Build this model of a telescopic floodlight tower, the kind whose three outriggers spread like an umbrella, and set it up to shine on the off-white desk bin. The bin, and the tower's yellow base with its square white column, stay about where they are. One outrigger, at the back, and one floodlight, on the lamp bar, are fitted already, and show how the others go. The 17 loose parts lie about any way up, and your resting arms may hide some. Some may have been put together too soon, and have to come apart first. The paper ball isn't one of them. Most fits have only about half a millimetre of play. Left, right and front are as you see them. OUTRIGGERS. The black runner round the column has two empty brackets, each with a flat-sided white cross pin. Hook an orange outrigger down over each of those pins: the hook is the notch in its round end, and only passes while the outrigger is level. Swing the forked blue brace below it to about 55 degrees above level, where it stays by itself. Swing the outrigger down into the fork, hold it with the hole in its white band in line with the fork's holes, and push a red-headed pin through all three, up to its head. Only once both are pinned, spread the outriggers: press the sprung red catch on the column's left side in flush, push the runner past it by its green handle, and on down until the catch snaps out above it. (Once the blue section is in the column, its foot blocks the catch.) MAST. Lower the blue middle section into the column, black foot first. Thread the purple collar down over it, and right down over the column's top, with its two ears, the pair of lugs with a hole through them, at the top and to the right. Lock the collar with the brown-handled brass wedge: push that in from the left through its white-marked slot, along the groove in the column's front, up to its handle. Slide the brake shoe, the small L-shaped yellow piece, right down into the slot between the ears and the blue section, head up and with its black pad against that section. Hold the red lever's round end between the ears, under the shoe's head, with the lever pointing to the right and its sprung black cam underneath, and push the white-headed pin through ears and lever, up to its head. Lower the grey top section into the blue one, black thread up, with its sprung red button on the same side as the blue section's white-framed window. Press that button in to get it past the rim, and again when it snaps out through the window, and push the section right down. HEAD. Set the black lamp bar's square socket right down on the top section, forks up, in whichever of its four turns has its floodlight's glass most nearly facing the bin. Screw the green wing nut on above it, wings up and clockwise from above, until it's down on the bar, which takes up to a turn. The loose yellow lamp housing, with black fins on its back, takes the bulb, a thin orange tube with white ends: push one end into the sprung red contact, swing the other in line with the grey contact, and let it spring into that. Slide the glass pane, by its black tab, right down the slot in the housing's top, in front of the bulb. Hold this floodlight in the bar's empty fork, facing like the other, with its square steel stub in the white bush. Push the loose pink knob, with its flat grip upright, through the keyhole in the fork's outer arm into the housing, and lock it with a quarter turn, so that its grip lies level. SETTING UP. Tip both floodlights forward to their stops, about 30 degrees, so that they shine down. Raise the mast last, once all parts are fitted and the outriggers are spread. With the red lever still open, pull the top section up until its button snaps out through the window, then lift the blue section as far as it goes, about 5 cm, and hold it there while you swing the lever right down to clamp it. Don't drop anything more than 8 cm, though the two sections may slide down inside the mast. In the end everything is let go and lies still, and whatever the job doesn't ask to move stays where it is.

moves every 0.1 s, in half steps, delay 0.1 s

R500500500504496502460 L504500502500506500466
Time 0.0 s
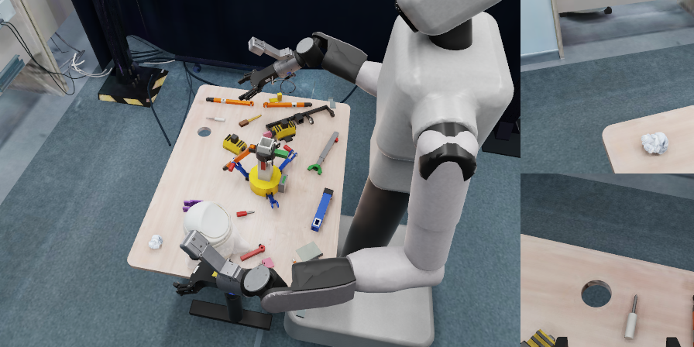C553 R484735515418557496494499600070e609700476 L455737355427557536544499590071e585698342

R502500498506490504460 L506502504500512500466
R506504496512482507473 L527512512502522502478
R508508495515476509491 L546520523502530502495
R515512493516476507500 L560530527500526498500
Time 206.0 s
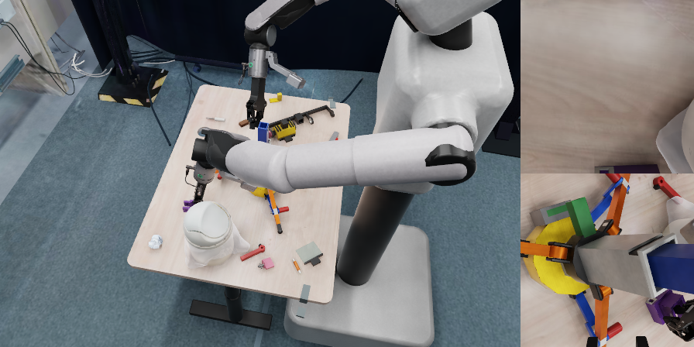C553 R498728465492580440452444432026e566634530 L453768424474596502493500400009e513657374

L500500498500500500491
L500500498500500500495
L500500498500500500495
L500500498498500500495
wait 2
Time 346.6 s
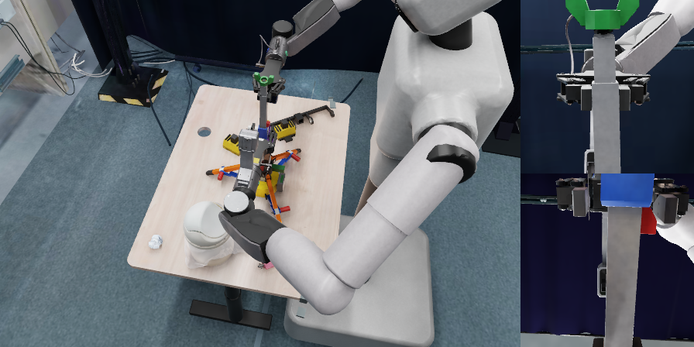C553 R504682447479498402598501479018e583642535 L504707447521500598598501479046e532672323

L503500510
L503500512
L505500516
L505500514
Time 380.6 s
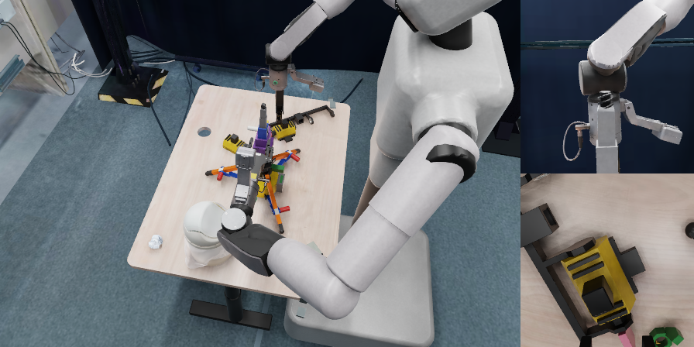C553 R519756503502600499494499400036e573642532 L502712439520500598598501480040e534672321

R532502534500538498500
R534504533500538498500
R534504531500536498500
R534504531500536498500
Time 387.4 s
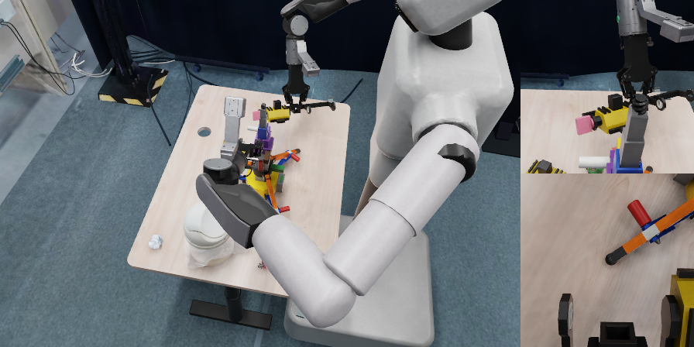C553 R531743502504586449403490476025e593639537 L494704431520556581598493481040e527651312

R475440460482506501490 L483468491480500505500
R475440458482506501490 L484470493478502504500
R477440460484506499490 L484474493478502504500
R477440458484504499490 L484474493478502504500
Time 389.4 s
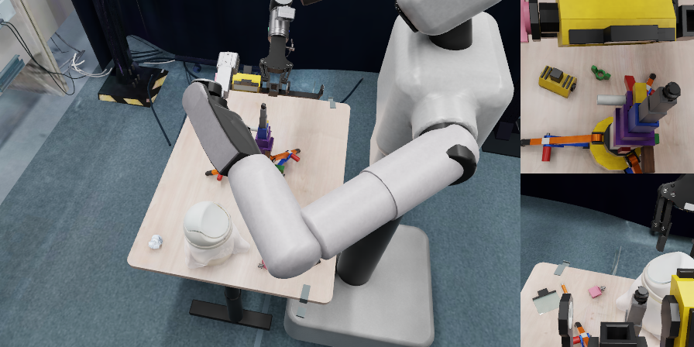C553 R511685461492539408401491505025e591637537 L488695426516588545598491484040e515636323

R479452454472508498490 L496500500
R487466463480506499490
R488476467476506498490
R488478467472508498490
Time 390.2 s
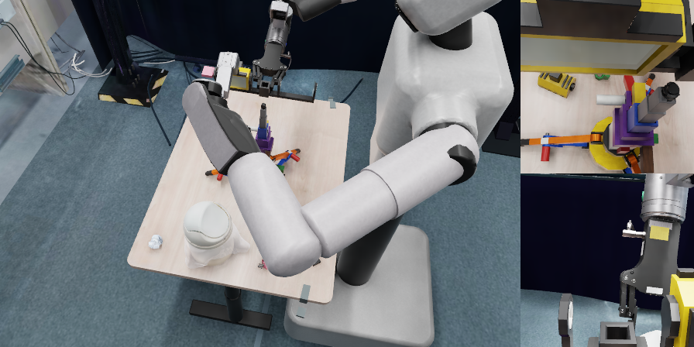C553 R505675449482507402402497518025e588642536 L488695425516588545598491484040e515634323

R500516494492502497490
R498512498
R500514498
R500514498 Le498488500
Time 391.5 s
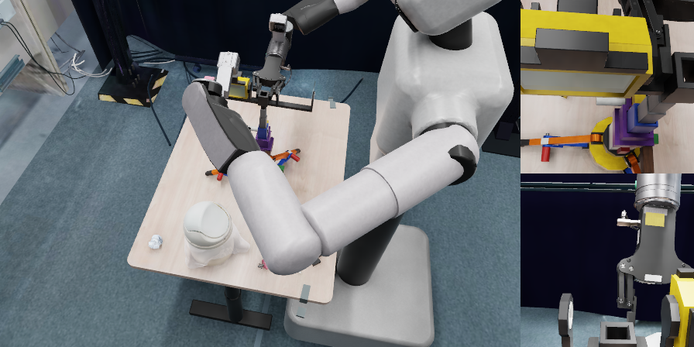C553 R504682448480501402402499520025e586646535 L488695426516588545598491484040e514633323

R500506500
R500508500
R500510500
R500510498
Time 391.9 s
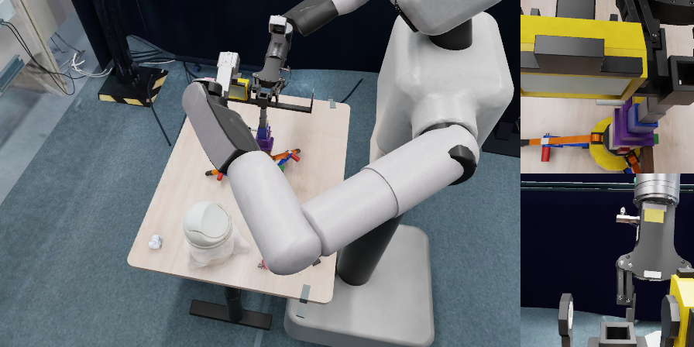C553 R504683449480501402402499520025e585646535 L488695426516588545598491484040e514633323

R500508498
R500508498
R500508500
R500510500
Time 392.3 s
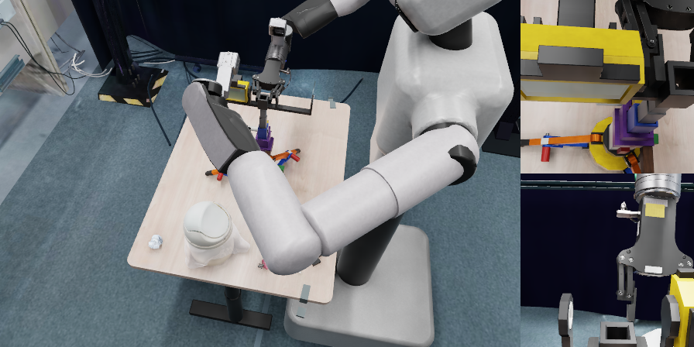C553 R504685448480501402402499520025e585647535 L488695426516588545598491484040e514633323

R500510500
R500510498
R500510498
R500512498
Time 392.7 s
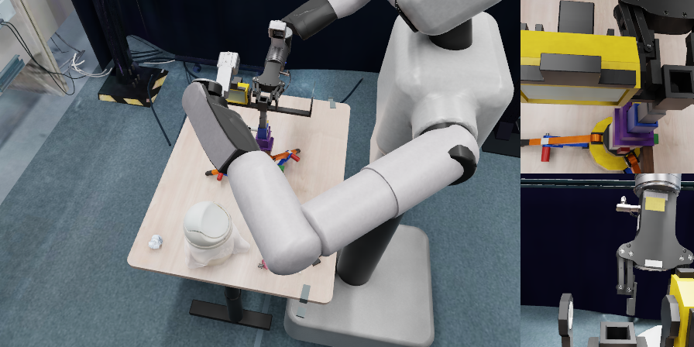C553 R504686448480501402402499520025e584648534 L488695426516588545598491484040e514633323

R500516500
R500514500
R500514500
R500514498
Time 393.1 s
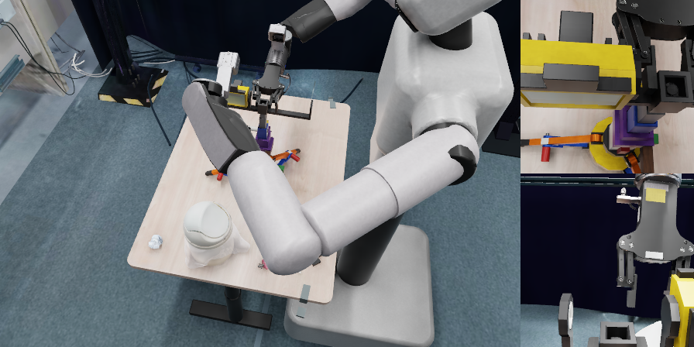C553 R504689449480501402402499520025e583649534 L488695426516588545598491484040e514633323

R500512498
R500512498
R500514500
R502514500
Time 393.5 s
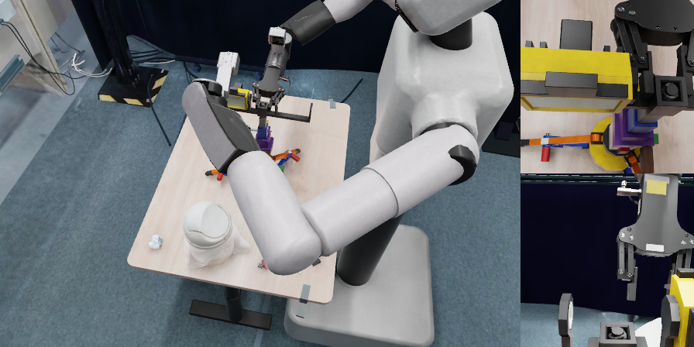C553 R504692448480501402402499520025e583650533 L488695426516588545598491484040e514633323

R502512500
R500510498
R500508498
R500508498
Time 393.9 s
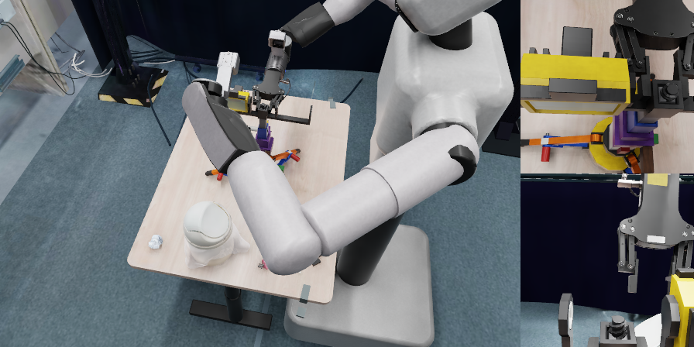C553 R504693448480501402402499520025e582651533 L488695426516588545598491484040e514633323

R500506500
R500506500
R500506500
R502506500
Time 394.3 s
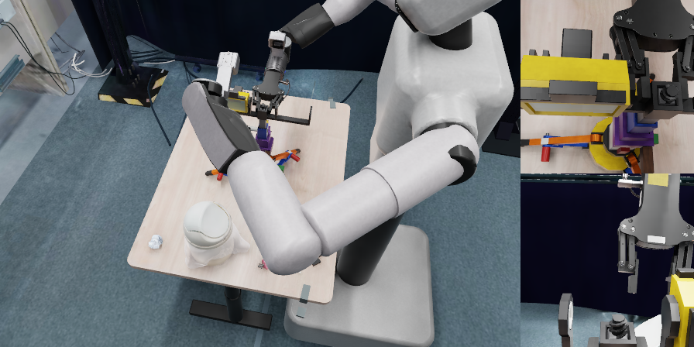C553 R504693448480500402402499520025e582651533 L488695426516588545598491484040e514633323

R502506500
R502506500
R502506500
R502506500
R502504500498500498514
R502504500498500498510
R500504500500500498507
hold
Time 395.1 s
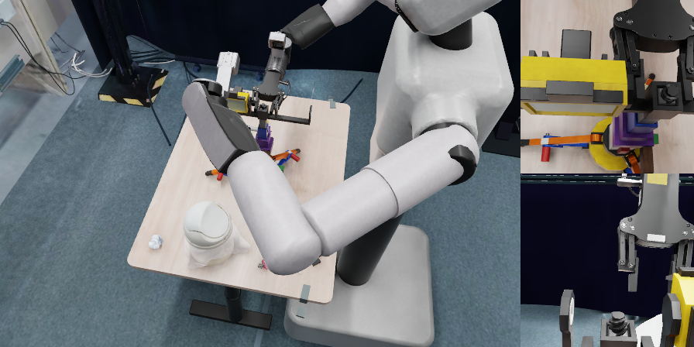C553 R504694448480500402402500520034e582652533 L488695426516588545598491484040e514633323

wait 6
R507504519
R511504539
R511508547508498503500
R505506544514494505500
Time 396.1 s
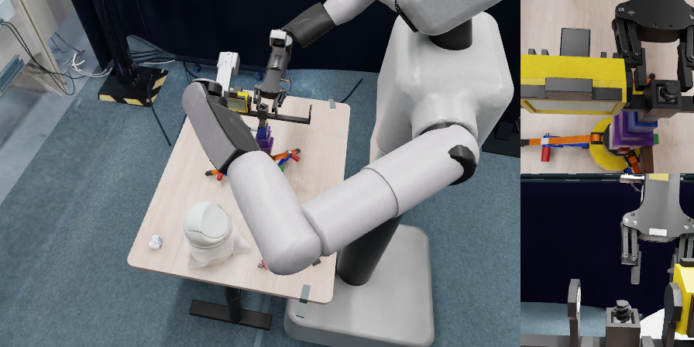C553 R506695453481501402402500519034e582651533 L488695426516588545598491484040e514633323

R500508532523488510505
R492512521529486512505
R489516517529486514500
R489522517529484514500
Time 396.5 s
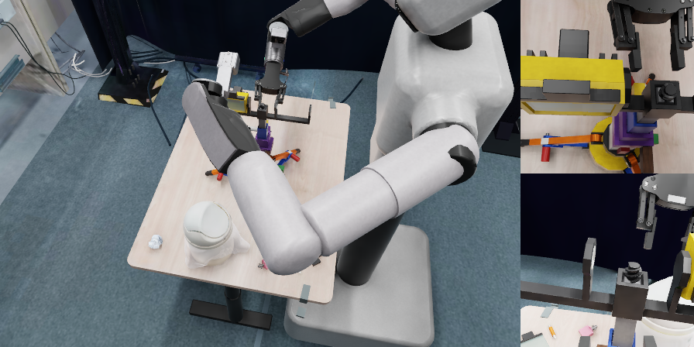C553 R507700459490519402401492509038e582648534 L488695426516588545598491484040e514633323

R490532521529484512500
R490538523529484512500
R490546527529484512500
R488550527529484512500
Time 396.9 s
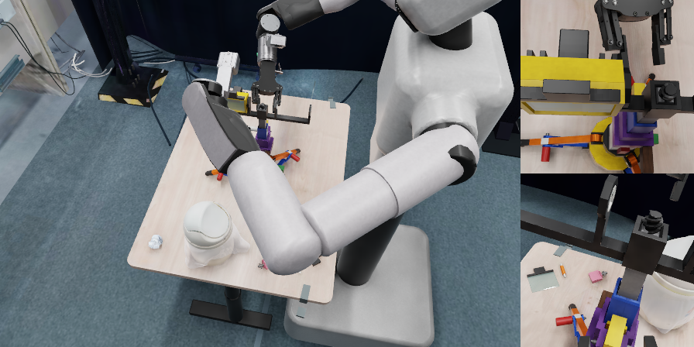C553 R506710464500543409402483492038e577647532 L488695426516588545598491484040e514633323

R490554529527484512500
R490556529527484512500
R493532518516492507500
R493530518516492507500
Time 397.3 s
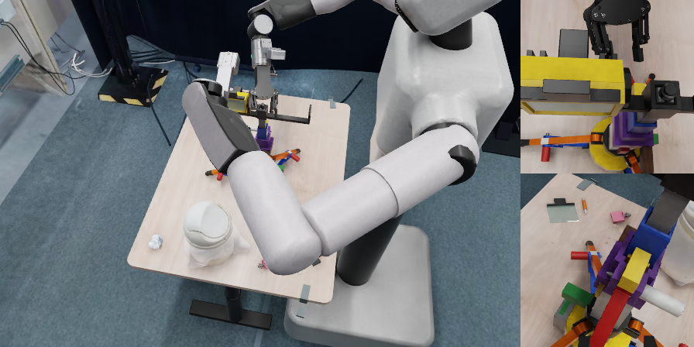C553 R505721470505558419404480480038e572648531 L488695426516588545598491484040e514633323

R492552527523486510500e473490492
R493536518516490507500e475488492
R493536520518490507500
R490550529523486510500
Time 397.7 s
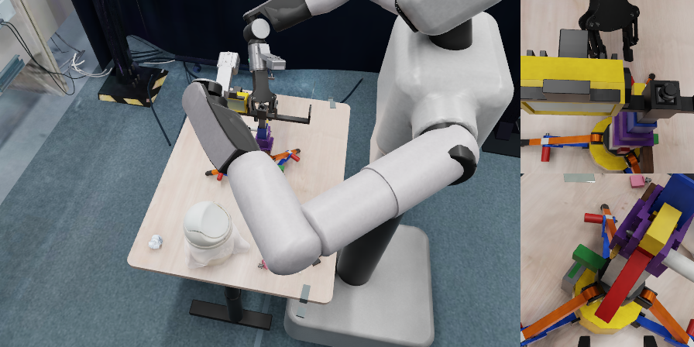C553 R504731476508571430408479469038e568647529 L488695426516588545598491484040e514633323

R493536518516490507500
R493538518518490507500
R494554528525486510500
R495534514516490507500
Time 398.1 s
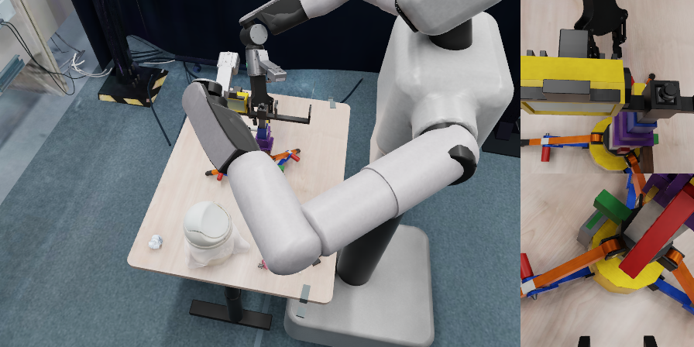C553 R503742482509582444412480456038e565648527 L488695426516588545598491484040e514633323

R495534514516490507500
R492552525525486510500
R492556523529484508500
R495548520525484508500
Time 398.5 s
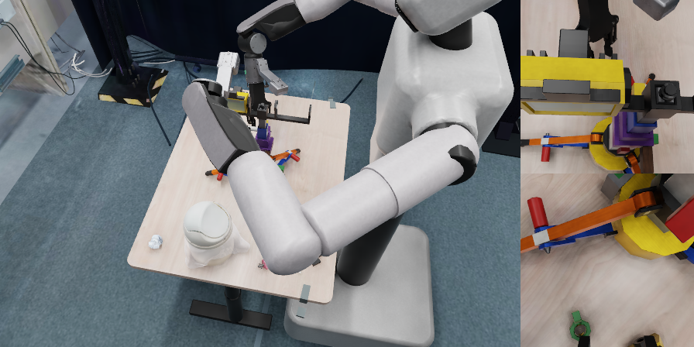C553 R501752487508591460418484445038e562649525 L488695426516588545598491484040e514633323

R497528508514490505500
R500522506514490505500
R497524508518488507500
R498520502516490505500
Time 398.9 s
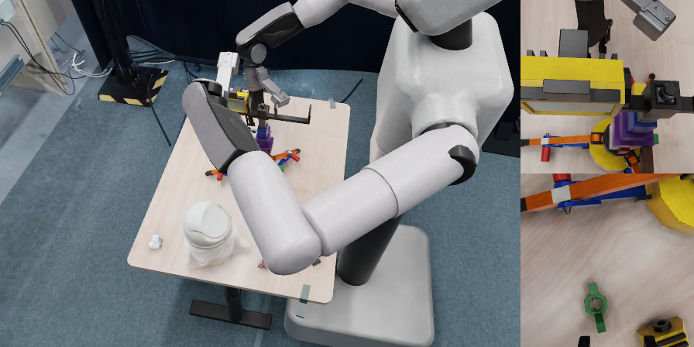C553 R501758491507596474423488437038e560650524 L488695426516588545598491484040e514633323

R498512498510494503500
R498508498510492505500
R498510502512492507500
R500510500512492505500
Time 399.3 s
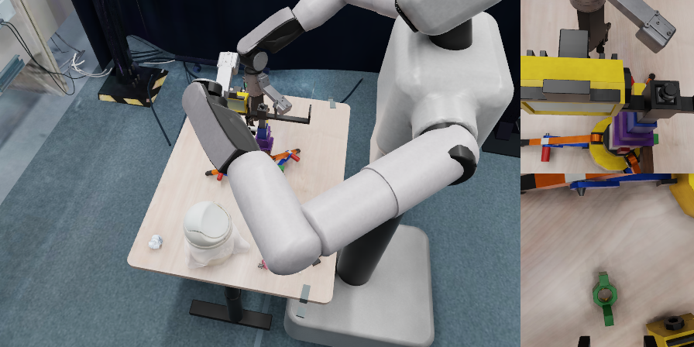C553 R500761493504599483427492432038e560650523 L488695426516588545598491484040e514633323

R500510500512492505500
R498504494506494502500
R498504496514490505500
R498508502525484510500
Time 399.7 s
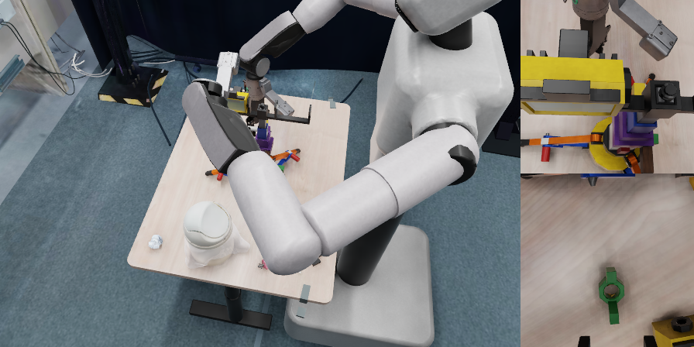C553 R500763495501600494430497428038e559650523 L488695426516588545598491484040e514633323

R503504490516488505500
R503498488
R498496496
R498498496
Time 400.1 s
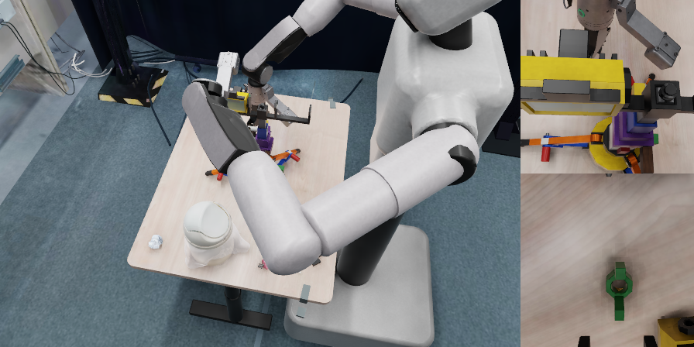C553 R500764494499600501434501425038e558650522 L488695426516588545598491484040e514633323

R500498496
R500498496
R500498496
R500498496
R500498496
R500498496
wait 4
R509516491
R517532481
